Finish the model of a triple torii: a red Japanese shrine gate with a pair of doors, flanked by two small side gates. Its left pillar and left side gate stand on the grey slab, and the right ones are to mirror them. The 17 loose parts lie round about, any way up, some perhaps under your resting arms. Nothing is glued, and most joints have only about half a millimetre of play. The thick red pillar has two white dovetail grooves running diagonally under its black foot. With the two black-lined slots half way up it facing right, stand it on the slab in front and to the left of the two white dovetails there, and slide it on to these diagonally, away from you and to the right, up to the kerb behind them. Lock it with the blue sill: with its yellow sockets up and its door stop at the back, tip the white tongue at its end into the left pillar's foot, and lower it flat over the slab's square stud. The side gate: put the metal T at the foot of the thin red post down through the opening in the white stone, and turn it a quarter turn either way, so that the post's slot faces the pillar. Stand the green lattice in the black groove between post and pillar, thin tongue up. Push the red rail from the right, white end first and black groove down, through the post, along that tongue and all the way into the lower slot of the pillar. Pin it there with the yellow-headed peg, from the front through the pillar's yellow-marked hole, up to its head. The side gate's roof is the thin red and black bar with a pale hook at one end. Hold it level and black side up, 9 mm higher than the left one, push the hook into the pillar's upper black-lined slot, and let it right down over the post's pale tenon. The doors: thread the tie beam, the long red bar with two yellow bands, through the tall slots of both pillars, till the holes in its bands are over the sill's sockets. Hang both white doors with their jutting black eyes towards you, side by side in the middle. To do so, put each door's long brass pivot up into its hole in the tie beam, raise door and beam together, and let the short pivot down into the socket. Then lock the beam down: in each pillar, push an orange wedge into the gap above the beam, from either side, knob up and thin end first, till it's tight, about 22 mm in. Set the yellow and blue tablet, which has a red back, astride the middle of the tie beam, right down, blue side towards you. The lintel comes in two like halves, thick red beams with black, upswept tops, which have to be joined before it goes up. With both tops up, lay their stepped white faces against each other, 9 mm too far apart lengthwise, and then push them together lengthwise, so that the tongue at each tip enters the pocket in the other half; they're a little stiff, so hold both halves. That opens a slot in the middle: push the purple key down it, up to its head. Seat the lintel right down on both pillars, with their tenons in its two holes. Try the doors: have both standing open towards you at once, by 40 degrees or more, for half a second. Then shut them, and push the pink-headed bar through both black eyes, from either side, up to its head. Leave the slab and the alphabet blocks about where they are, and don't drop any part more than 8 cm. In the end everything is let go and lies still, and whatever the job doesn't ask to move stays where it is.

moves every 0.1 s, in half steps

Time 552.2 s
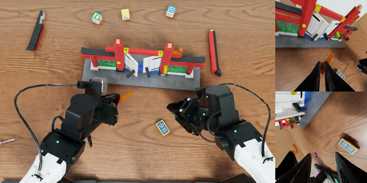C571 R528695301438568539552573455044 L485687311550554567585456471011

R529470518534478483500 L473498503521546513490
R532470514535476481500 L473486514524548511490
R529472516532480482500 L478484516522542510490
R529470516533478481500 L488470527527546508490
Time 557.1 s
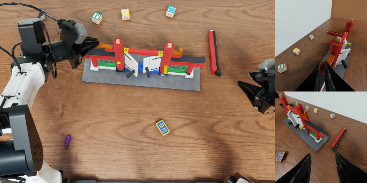C571 R577670318445550567578501563044 L471676350583532545547501412011

L501508502
L497506503
L495506504
L495506504
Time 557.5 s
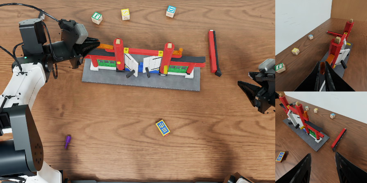C571 R577670318445550567578501563044 L472676350584532545547500412011

L495506504
L497506503
L497504503
L498504501
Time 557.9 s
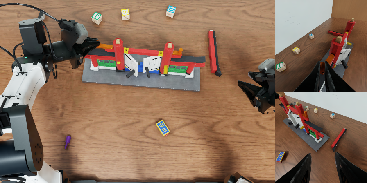C571 R577670318445550567578501563044 L471676350583533545548499412011

hold
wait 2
L502502499
L504504498501500497490
L506504498
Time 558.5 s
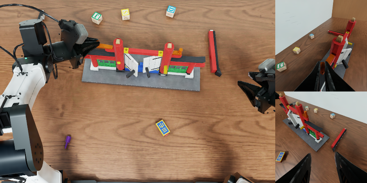C571 R577670318445550567578501563044 L471677350583533546549500413011

L507506495
L510504498
L510500502
L509498501
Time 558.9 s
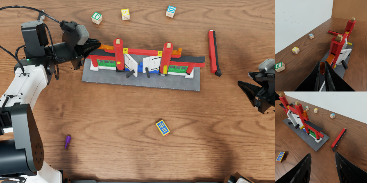C571 R577670318445550567578501563044 L472677350583532546549499413011

L508498499
L507498497
L507498497
L509498496
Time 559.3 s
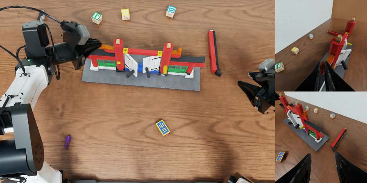C571 R577670318445550567578501563044 L473678350583532546549499413011

L512498497
L513498499
L513498499
L510498498
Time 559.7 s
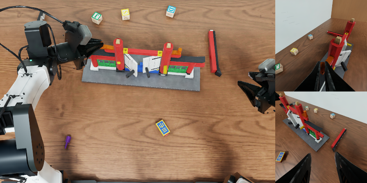C571 R577670318445550568578501563044 L474678350583532545548499412011

L506498498
L504498498
L504498498
L504498498
L504498498
L503498497
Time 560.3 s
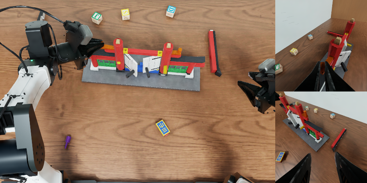C571 R577670318445550568578501563044 L475678350583532545548499412011

hold
hold
hold
hold
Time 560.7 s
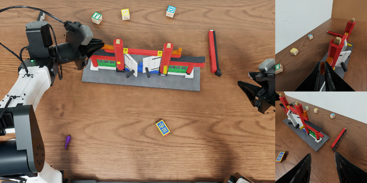C571 R577670318445550568578501563044 L475677350583532546549499413011

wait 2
L506498499
L511500500
L514500498
L516500497
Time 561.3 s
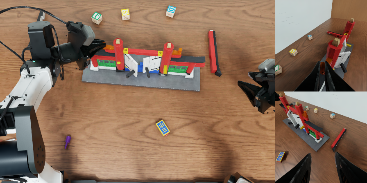C571 R577670318445550568578501563044 L476677350583532546548500412011

L516498497
L519498498
L519498498
L519498498
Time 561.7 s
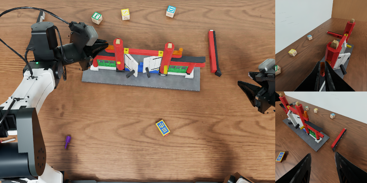C571 R577670318445550568578501563044 L478677350582532547550499413011

L518498497
L516498497
L516498497
L516498497
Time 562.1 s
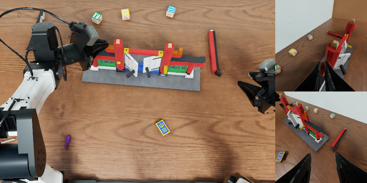C571 R577670318445550568578501563044 L478677350582533547550499414011

L516498497
L516498497
L516498497
L516498497
L516498497
L516498497
L516498497
L516498497
L516498497
L510498498502502499490
L504498498
L497498499500500500490
L496498500
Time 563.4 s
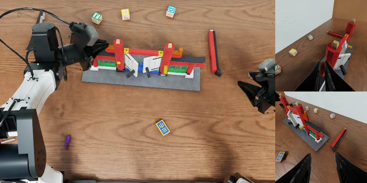C571 R577670318445550568578501563044 L478677350582532548551499414011

L496498500
L496498500
L497498499500500500516
L496498500500500500516
L496496500500500500512
L493490505
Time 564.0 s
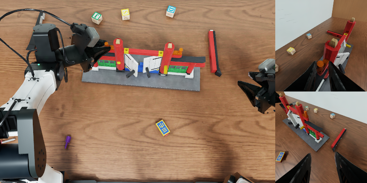C571 R577670318445550568578501563044 L479679349582534547550497414025

L493490505
L496488506
L498490505
L498490505
L498490505
L498490505
L497490503
L497490503
L497490503
L497492503
L499492503
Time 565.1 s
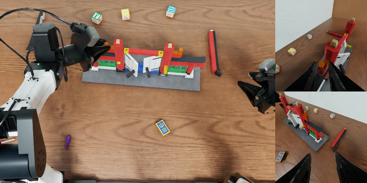C571 R577670318445550568578501563044 L478678349582533547550498414025

L500494500
hold
hold
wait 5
L482496493
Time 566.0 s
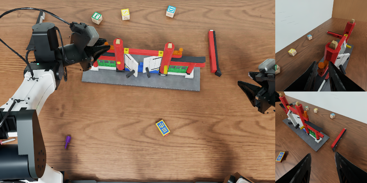C571 R577670318445550568578501563044 L478677349582533547550498414025

L466492486
L459494459504504509500
L464494437507512517500
L480494448513514514500
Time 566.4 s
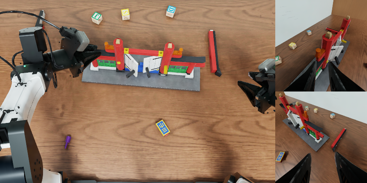C571 R577670318445550568578501563044 L471676342581537546550497414025

L503508446520522522537
L522528434515528530537
L521530447514524527516
L525532452518526532500
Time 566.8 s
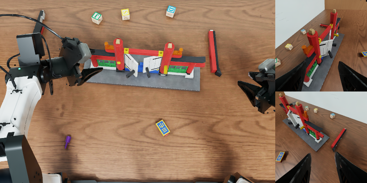C571 R577670318445550568578501563044 L472676334581543539540508409062

L531544441514528538500
L538552431512532543500
L538554431515534546500
L535562430512534549500
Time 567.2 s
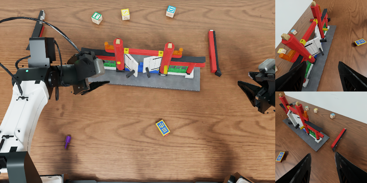C571 R577670318445550568578501563044 L479678324578555530522521405062

L535568429509532551500
L534570431509530551500
L532570432506530550500
L530572433504528550500
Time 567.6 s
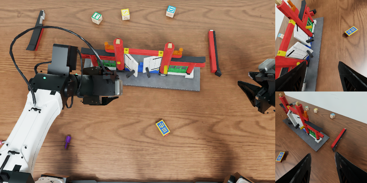C571 R577670318445550568578501563044 L487683315569569522499532405062

L528572434504528550500
L527572436505526552500
L525572437505526552500
L524572440503524553500
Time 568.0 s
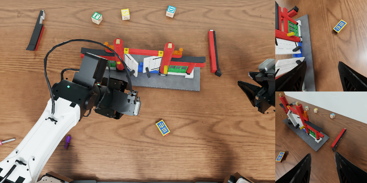C571 R577670318445550568578501563044 L496688305556581516475535410062

L521570441504524555500
L523568447506522554500
L524568455507522556500
L525566463508522555500
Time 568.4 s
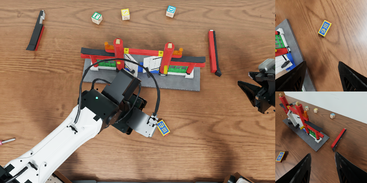C571 R577670318445550568578501563044 L504695295539591512451531418062

L528560469510520554500
L530554474512520554500
L534552477514520553500
L535552481517520554500
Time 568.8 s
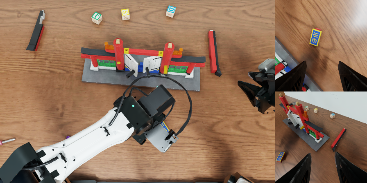C571 R577670318445550568578501563044 L512700289519597512432522430062

L536550482516520552500
L519540494515512539500
L515538500514510533500
L513534501512510534500
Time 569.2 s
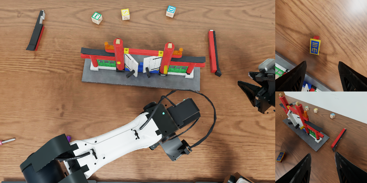C571 R577670318445550568578501563044 L519704286505599516422514439062

L519538498510512535500
L514538496509510531500
L509534501509508527500
L506530504508506523500
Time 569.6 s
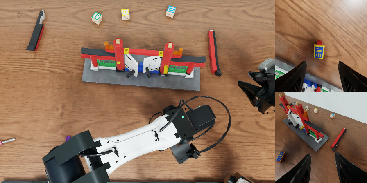C571 R577670318445550568578501563044 L524705286497598519418509444062

L506530504507506521500
L503532503507506521500
L502532499505506522500
L502534499506508524500
